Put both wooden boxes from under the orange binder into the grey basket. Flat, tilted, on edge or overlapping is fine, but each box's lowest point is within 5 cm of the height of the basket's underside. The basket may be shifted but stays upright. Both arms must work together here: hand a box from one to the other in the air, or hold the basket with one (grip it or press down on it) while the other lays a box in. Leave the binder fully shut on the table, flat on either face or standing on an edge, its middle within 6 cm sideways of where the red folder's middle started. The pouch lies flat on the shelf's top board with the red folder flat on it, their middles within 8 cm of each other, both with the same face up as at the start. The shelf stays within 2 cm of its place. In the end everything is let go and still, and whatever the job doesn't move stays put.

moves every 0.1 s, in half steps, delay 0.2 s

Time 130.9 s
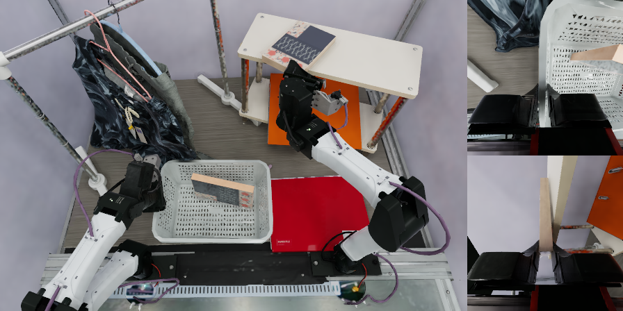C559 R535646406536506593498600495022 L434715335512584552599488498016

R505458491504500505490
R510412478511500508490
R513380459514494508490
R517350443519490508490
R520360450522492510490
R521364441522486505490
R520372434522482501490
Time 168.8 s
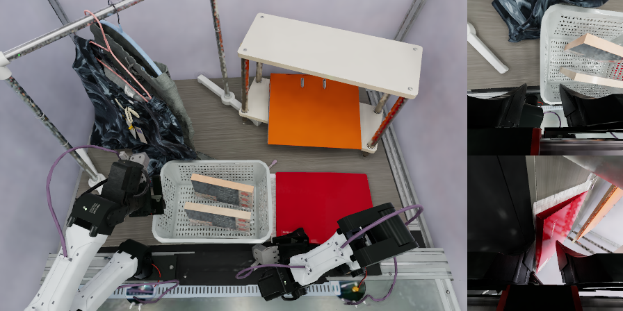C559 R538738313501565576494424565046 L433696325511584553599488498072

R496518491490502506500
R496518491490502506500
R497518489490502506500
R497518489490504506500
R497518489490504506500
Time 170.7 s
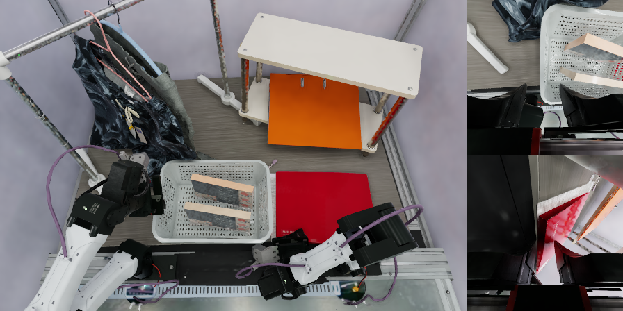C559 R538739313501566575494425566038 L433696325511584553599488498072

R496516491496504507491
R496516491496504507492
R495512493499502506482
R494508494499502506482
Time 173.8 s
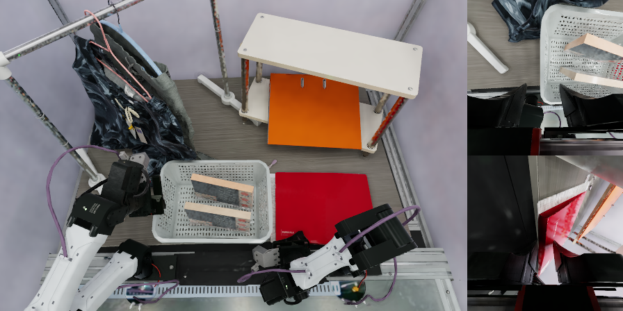C559 R538739312497562578497422562033 L433696325511584553599488498072

R505440512534498500469
R508430514535498498470
R510424515536496497472
R513416514531498497473
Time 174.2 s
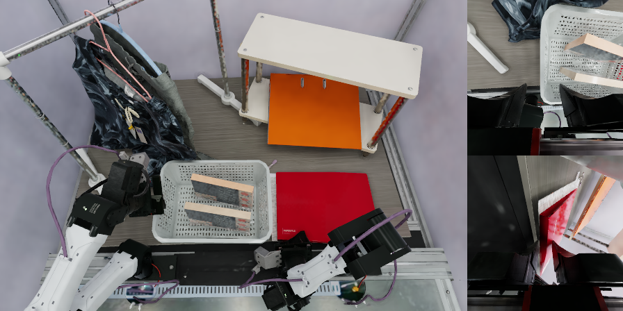C559 R539735313497554584498416554027 L433696325511584553599488498072

R518412512529498493475
R523410512523500492476
R526410512518500492477
R519424510513500493478
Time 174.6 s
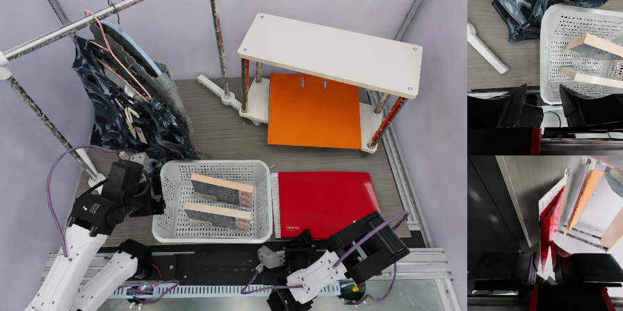C559 R541729313499546589499411546023 L433696325511584553599488498072

R511438508511498492490
R507452508513498489490
R505458507511496488490
R503460506511496488490
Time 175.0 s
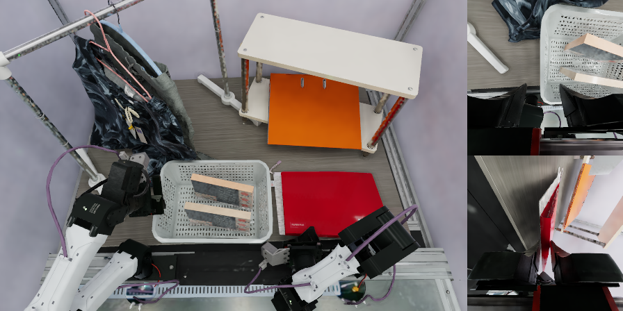C559 R543724314500544590502410544021 L433696325511584553599488498072

R503460506510496490490
R502462505510496490490
R502462505510496490490
R502462505510496490490
R502462505510496490490
R502462505510496490490
R502462505510496490490
R502462505510496490490
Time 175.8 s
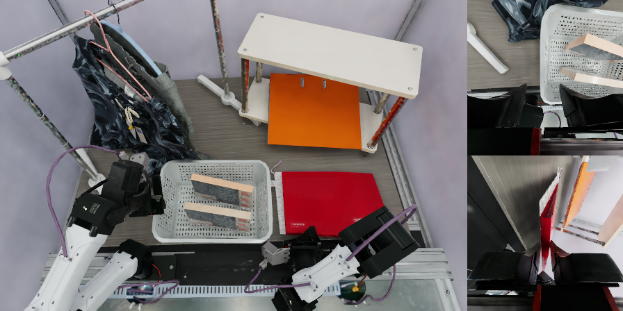C559 R544724314500544590502410544020 L433696325511584553599488498072

R502464505508494489490
R505466507509494487490
R504468509509494487490
R504468509509496487490
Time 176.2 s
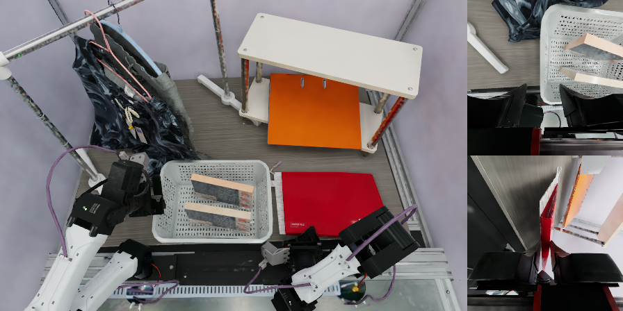C559 R543723314500544590502410544020 L433696325511584553599488498072

R504468509509496487490
R504468509509496487490
R504468509509496487490
R504468509509496487490
R504468509508496489490
R507472508508496489490
R507476508507496490490
R505480507507496490490
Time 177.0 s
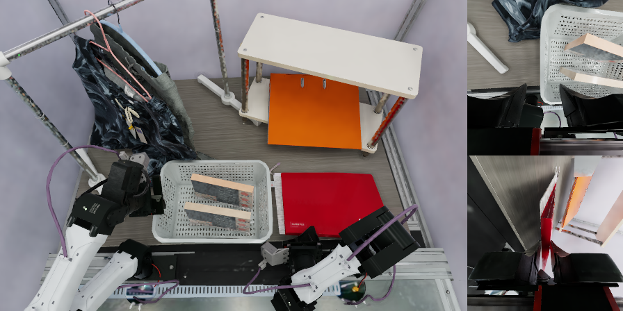C559 R543722314501543590501410543020 L433696325511584553599488498072

R504482509507496492490
R502482508507496492490
R503482506507496492490
R503482506507496492490
R503482506507496492490
R502484508507496492490
R502484508507496492490
R503484506507496492490
R503484506507496492490
R503484506507496492490
R507462517496498495490
R510440528485502499490
R517416536474506502490
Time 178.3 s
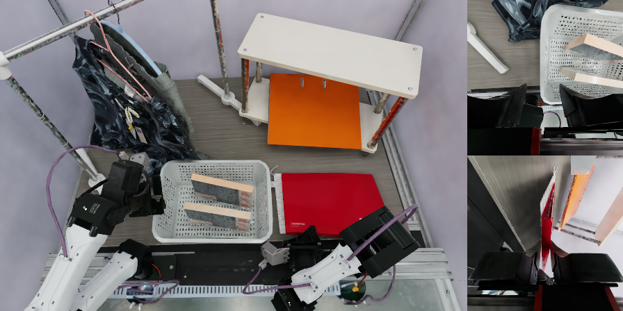C559 R543721314501543590500410543019 L433696325511584553599488498072

R521406541469506506490
R523408537469502506490
R525412534468500505490
R530412528467498507490
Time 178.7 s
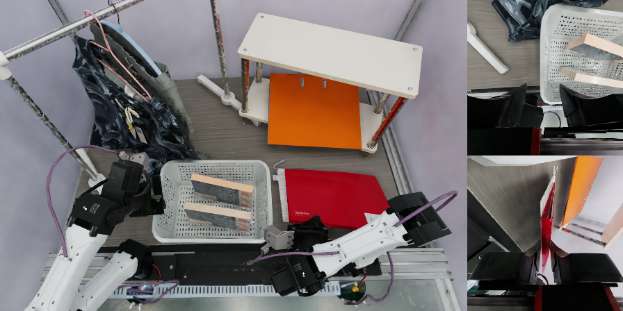C559 R545709318501555584510417555019 L433696325511584553599488498072

R533412523465498510490
R526408519471492512490
R514406517477486513490
R489400517490476510490
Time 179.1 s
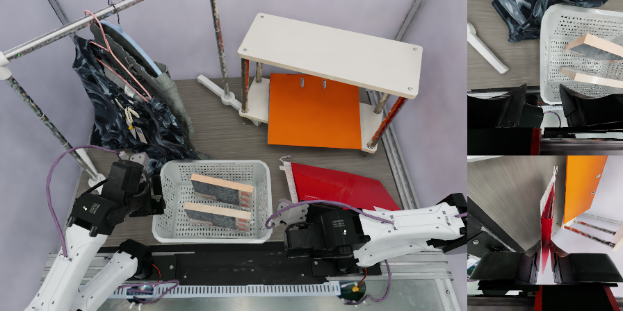C559 R550694323498568573524429566019 L433696325511584553599488498072

R468396517497468510490
R444390515505460512490
R432386513511456513490
R421390507516452513490
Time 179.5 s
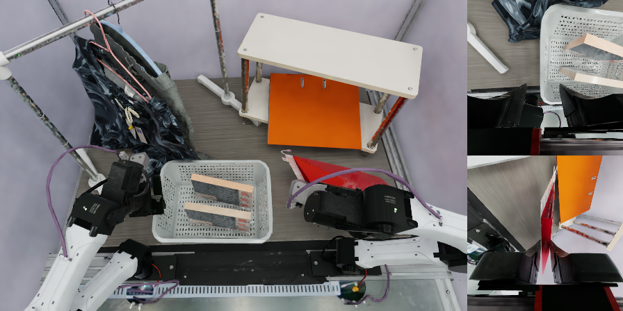C559 R552676325485572568525436573019 L433696325511584553599488498072

R416396500517448511490
R413402493518444512490
R413406489518444512490
R416408486520446513490
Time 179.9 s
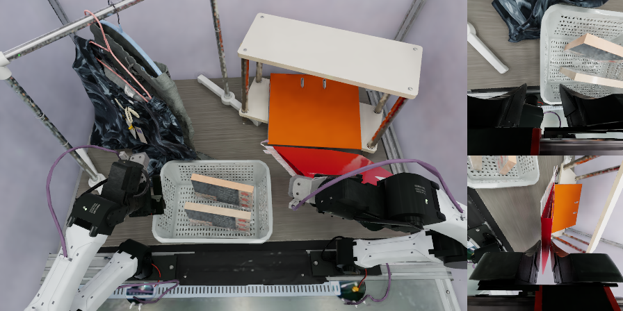C559 R545662325470568567513433573019 L433696325511584553599488498072

R416404486523448517490
R417398485526448519490
R422390485529450522490
R425380487531452526490
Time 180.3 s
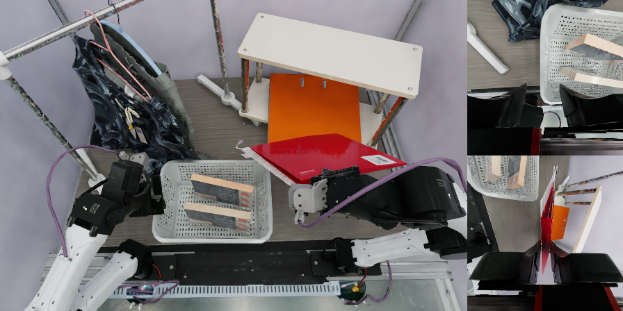C559 R538651322454563562495428569019 L433696325511584553599488498072

R431372490534454530490
R439364494539458533490
R446356495543462535490
R454346505549470536490
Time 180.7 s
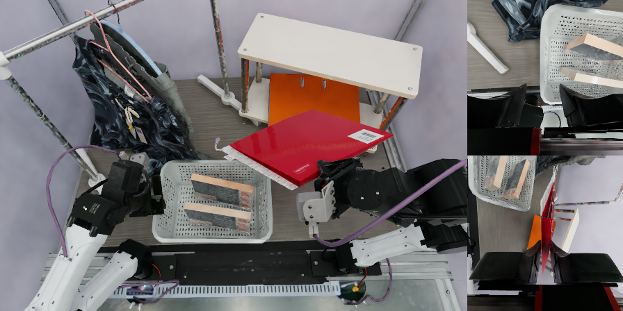C559 R533638320438554557482420557019 L433696325511584553599488498072

R464334517552480538490
R475344539552502535490
R485354558551518532490
R490380572542536527490
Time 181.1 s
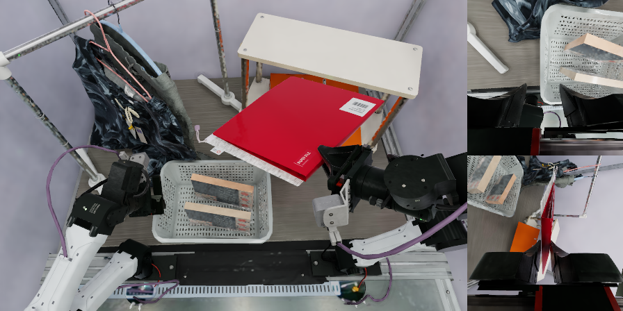C559 R530624321426539555480409537019 L433696325511584553599488498072

R491396579537542524490
R488414580531546523490
R486424584527548521490
R487438591523550521490
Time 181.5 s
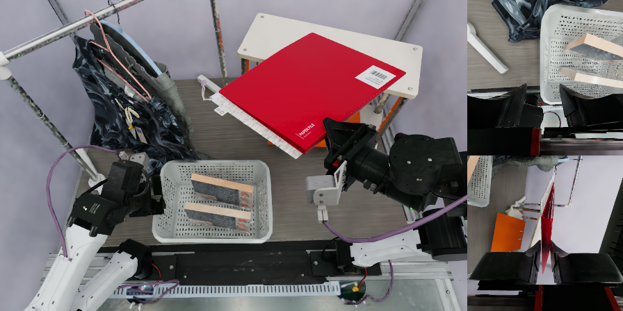C559 R531615331436528571484404524019 L433696325511584553599488498072

R485452594522552519490
R484464601520550518490
R484470601520548518490
R485476603519546519490
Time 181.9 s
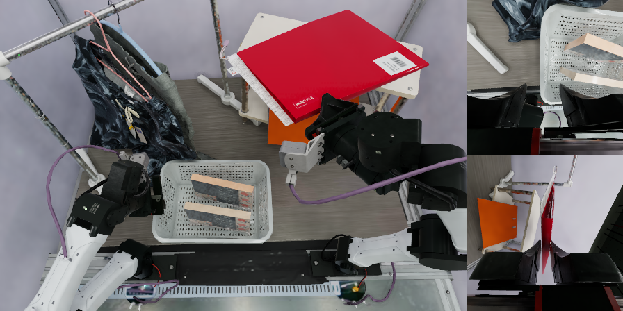C559 R532612344458525587487403521019 L433696325511584553599488498072

R493474601521546520490
R496468582522538523490
R496474582523536521490
R497482585521536520490
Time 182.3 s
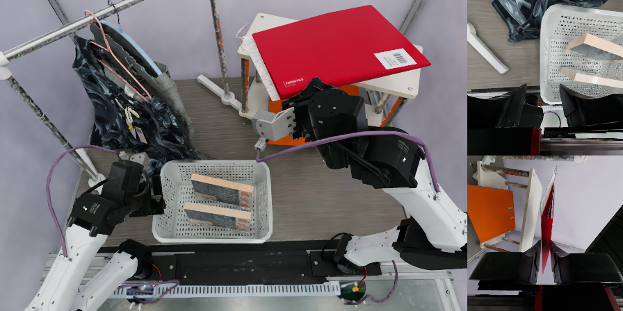C559 R531616359479525595487404523019 L433696325511584553599488498072

R501486587522536519490
R502492592522538519490
R504498593523538517490
R507496588524536518490
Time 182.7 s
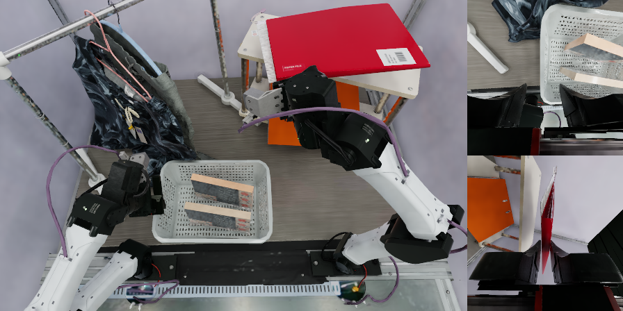C559 R531619371496524597490403523019 L433696325511584553599488498072

R513500589526538519490
R512500582526536519490
R515496574526532519490
R510490558524526518490
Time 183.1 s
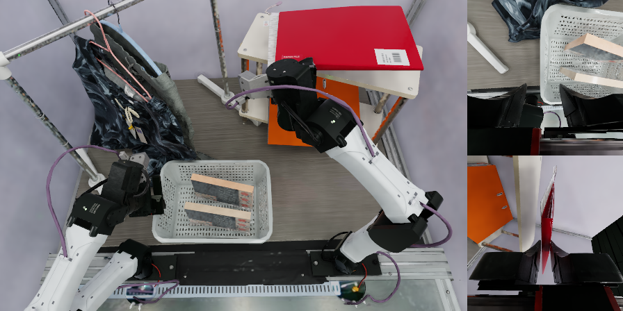C559 R533625384512522597492403523019 L433696325511584553599488498072

R511486547524520518490
R511482538524518518490
R510480535526518519490
R510480533524516518490
